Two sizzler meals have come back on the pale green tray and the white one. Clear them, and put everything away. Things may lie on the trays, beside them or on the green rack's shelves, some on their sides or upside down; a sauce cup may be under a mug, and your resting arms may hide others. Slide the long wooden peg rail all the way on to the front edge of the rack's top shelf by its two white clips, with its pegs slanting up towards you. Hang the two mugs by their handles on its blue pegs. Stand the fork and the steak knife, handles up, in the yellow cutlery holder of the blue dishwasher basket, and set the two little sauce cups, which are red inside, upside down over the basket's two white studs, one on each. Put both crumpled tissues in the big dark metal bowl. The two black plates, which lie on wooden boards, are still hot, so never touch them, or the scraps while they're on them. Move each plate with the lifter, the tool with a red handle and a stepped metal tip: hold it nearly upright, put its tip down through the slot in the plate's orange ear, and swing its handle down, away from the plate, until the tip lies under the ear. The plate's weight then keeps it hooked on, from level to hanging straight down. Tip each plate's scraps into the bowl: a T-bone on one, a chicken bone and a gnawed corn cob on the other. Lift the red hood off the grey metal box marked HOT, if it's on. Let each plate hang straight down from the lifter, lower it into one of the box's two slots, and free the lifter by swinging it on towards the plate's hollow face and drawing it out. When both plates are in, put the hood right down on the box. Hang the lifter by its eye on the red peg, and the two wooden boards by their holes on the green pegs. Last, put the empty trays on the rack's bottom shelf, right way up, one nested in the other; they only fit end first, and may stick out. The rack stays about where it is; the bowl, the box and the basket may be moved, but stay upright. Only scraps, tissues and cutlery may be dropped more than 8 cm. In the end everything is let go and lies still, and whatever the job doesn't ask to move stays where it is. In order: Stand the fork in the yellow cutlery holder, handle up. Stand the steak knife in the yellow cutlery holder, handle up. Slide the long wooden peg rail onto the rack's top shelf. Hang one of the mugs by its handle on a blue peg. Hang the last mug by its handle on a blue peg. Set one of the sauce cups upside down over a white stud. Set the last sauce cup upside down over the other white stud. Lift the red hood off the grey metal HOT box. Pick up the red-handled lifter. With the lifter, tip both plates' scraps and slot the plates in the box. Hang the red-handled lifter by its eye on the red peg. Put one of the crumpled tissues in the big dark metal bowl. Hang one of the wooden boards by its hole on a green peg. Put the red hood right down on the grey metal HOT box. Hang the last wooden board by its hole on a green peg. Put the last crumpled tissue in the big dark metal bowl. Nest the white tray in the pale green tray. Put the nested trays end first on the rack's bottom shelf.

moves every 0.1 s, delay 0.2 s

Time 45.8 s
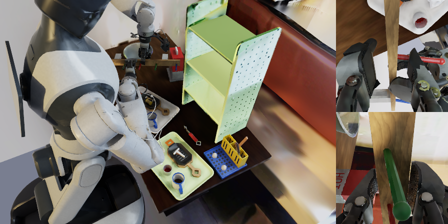C550 R456705513498503600497400503036e481706375 L471704510488599494494494400033e411604531

L505475502
L507470503496497493500
L510466503492496488500
L507477502494497491500e477496501
L506484501494497490500e477500502
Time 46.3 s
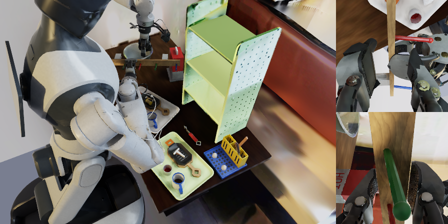C550 R456705513498503600497400503036e481706375 L473691511494599490496490401033e405601531

L505485502491495487500
R489504490499500493490 L506483502489494485500
R479508480497500485490 L506484501490495486500
R480508483498499490490 L504490500494497491500
R497497481503504492490e514494492 L504490500493496490500
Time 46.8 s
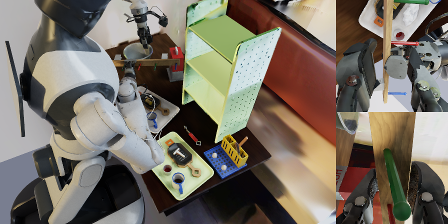C550 R454706511499504600489401504036e482706374 L476681511517596476499475403033e389606534

R511490475508509490490e519492488 L506486500490495487500
R516485476510508492490 L506485502490495486500
R524485481509508496490 L506487501491496487500
R524486486508508498490e516491495 L504490501493497490500
R525485487509508499490e519489499 L504490501493497491500
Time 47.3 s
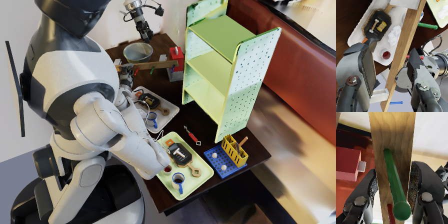C550 R456703501510494599475403496036e487704368 L479675511538585464499461408033e377617536

R526483488510507498490 L505489501493496490500
R527484488509507499490 L505489501493496490500
R528484488508508500490 L504489501493497490500
R530482487509509501490e515489501 L504489501493497490500
R529481487509509502490e518487504 L505488501492496489500
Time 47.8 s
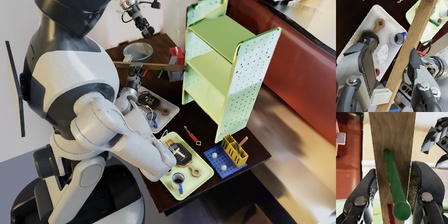C550 R470694494523477595472405484036e492701365 L482669511555572456496450413033e369628535

R526480488507507501490 L505488501493496489500
R527479487506507502490 L504489501493496490500
R530479487506508503490 L504489501493497490500
R520486492504506502490e512489503 L503493500495498494500
R518485491502506502490e515487504 L503494500495498494500
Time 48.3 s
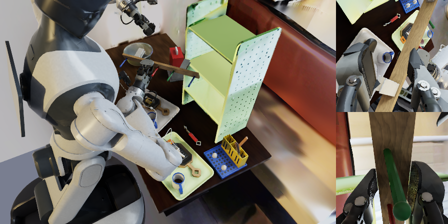C550 R484685487538466586473407476036e497697364 L484664512569554452491441420033e363638533

R520479489502506503490 L504491500494497492500
R525475486503508504490 L503491501493496491500
R518484490502505502490 L502494500495498494500
R516484490501505503490 L502495501495498494500
R521480487499507505490 L504492501494497492500
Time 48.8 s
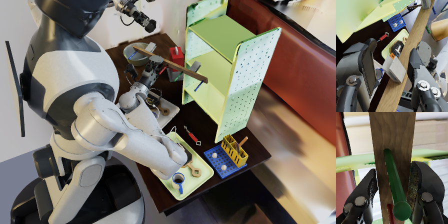C550 R495676482550465579475406475036e502694363 L486659512578539451486435425033e360645531

R524473484500508505490e505495495 L504491501492497491500
R516481489501505503490 L502495500495498494500
R514481488499505504490 L502496501495497494500
R518478485496508506490 L503492501494497492500
R520470481497508506490 L503491501493497491500
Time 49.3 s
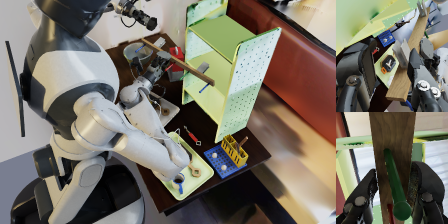C550 R504668476561471574480404479036e503692361 L488654512584523452480430431033e358650529

R512480489499504504490e491508497 L502495500495498495500
R512479488498505504490e487512500 L502495500495498494500
R516481484495508507490 L504491501494497491500
R517471481496508507490 L504491501493497491500
R509481489498504504490 L502495500496498495500
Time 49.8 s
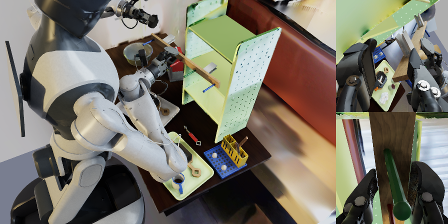C550 R512658469571483568487401489036e501694361 L490649512589506454472427437033e356654527

R512480491499504503490e482515514 L502495500495498495500
R518481491495506505490e477518521 L503492501494497492500
R518481490497506507490 L503494501494498493500
R513483493499504505490 L503495500496498494500
R508489496500503502490 L502497501497499497500
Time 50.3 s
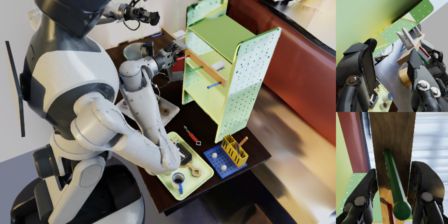C550 R520648463579495561495400498036e495699367 L491645513590489458465425443033e356657526

R503494498e489507508 L502495500495498494500
Re487508505 L504490501493497491500
R500502501 L504492500493497492500
L502496500497498495500
L502497499497499496500
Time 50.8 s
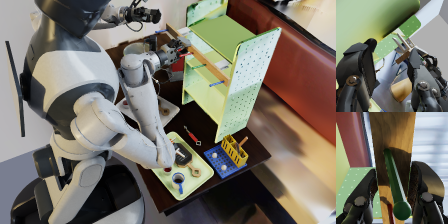C550 R523644462581498558498400499036e491701373 L493641513590475464458425449033e357660526

L502495501496499495500
Re492505502 L502495501496498494500
Re491505502 L503495501496498495500
L503495500496498495500
L502496500497499496500
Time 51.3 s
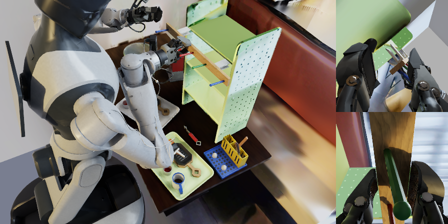C550 R523644462581498558498400499036e490702373 L494638513588464469453426452033e359663526

hold
hold
hold
hold
hold
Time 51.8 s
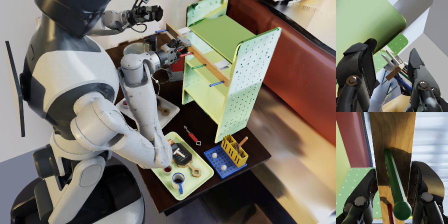C550 R523644462581498558498400499035e489702374 L494637513586459471450427454033e361666525

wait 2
R502501501
R504501502
R505501502500500499490
R506500502
R507499502
R507499503
R505499503
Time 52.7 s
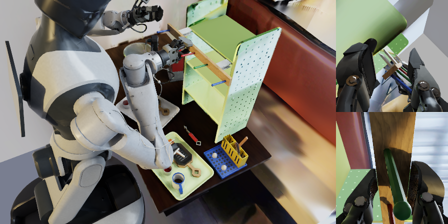C550 R525645463581498559498400499035e490702373 L495637513587459471450427454033e361666525

R506499503
R506498503
R506499502
R506499503
R507499503
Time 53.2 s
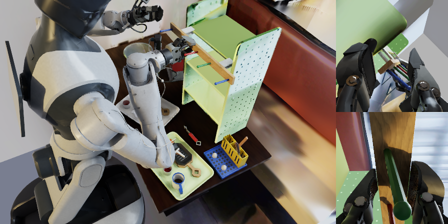C550 R528645465581498559498400499035e491701373 L495637513587459471450427454033e361666525

R506498502
R505498503
R506499503
R506499503
R506498503
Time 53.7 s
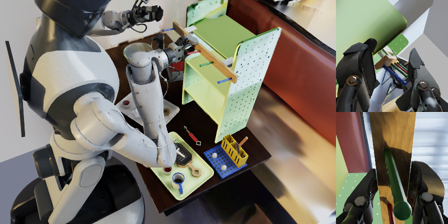C550 R530645466581498559498400500035e492700374 L495637513587459471450427454033e361666525

R506498503
R505499502
R505499503
R507499503
R506499503e508494498
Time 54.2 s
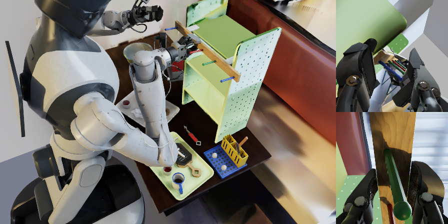C550 R533645468581498559498400499035e494699374 L495637513587459471450427454033e361666525

R504499502e508494497
R503498501
R503498501
R503499501
R503499501
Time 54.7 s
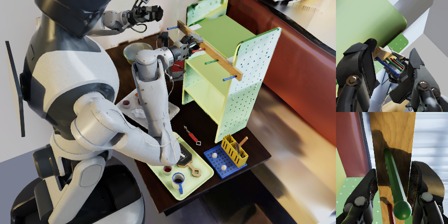C550 R535645469581498559498400499035e496697374 L495637513587459471450427454033e361666525

R503499501
R500500500
R500500500
hold
hold
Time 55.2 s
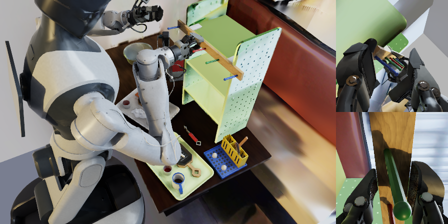C550 R535645470581498559497400499035e496697374 L495637513587459471450427454033e360666525

R500500500500500500521 L496513494505501501540
R500500500500500500521 L493527488510503502540
R500500500500500500518 L493534487511504503531
R494500495 L493534488511503504512
R488500491 L493535487511503504500
R484501490 L492534487511504503500
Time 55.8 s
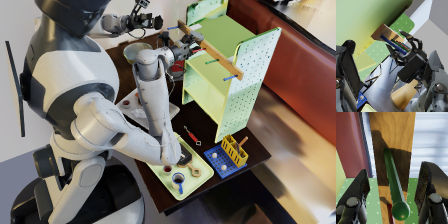C550 R535645469581497558497400499055e496697374 L492647509586466462449432446075e359666524

R484502490 L493534487511504504500
R483502489 L493535487511503504500
R483501489 L492534487511504503500e497508493
R484515491496497503523 L492534487511504503500
R485529491492495505523 L493533487511503503500
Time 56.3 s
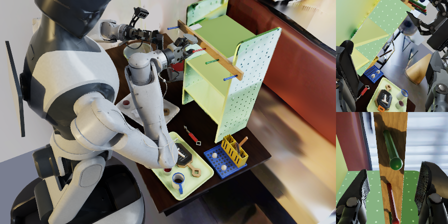C550 R528645464581497558497400499055e493700371 L488664501584480450449442436077e357667522

R487535490491495506514 L493533486511503504500
R490536492491495506500 L492533486511504504500
R494538494490495507500 L492533486510504503500
R495538494489495507500 L492534487510504503500
R497522496494498504500 L495520492506502502500
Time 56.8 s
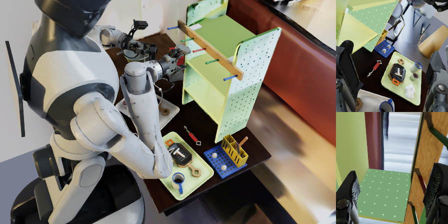C550 R522659460576513564506401513077e489703363 L484681494581496442447454429077e355670519

R498522497494498503500e505496486 L495519492507502502500
R497532497491496505500e508494482 L493528489510503503500
R497537495489495505500 L492532486511504503500
R498537495489496506500 L492533485511504503500
R498539496488496506500 L492532485510504503500e500500500
